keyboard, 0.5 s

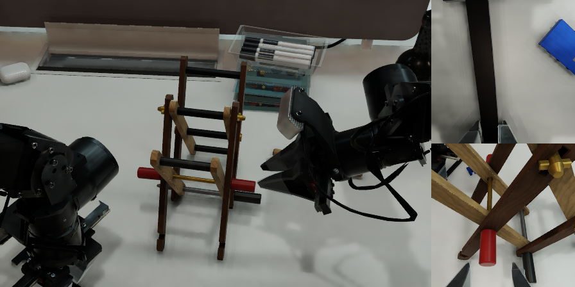R 72 503 467, -86 49 14, 19 5 98, 31. L -198 612 372, -9 99 6, 55 0 83, 13. Camera 625, 0 69 72, 100 0 0

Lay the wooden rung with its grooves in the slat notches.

R> d85 f26 w61 i7 e4 l5 L> a20 r31 w9 i1 q23 l6 z13
